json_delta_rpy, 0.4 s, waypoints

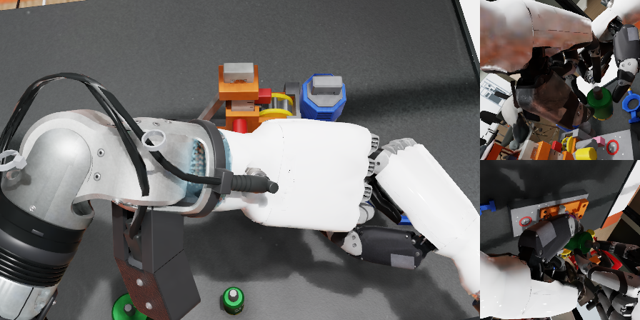R 292 -57 195, 29 87 -40, 82 -1 57, 32, tips 11 80 184, 0 128 183, -11 82 116, -28 85 117, -46 87 119. L 289 -54 209, 33 -18 -93, 35 94 -6, 39, tips 6 -75 185, -4 -132 181, -16 -83 118, -33 -83 117, -51 -87 118. Camera 94 36 769, 39 -5 -92, -14 -99 0

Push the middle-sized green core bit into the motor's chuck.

{"right": {"position": {"x": 6.2, "y": -5.5, "z": -26.9}, "rotation": {"roll": 1.5, "pitch": 1.9, "yaw": -4.9}, "grip": 0.00, "thumb": {"thumb_x": 0.0, "thumb_y": -0.1, "thumb_z": 0.0}}, "left": {"position": {"x": -1.2, "y": 15.4, "z": 32.2}, "rotation": {"roll": -0.4, "pitch": 0.4, "yaw": 2.9}, "grip": 0.47, "thumb": {"thumb_x": 0.0, "thumb_y": -0.7, "thumb_z": -0.2}}}
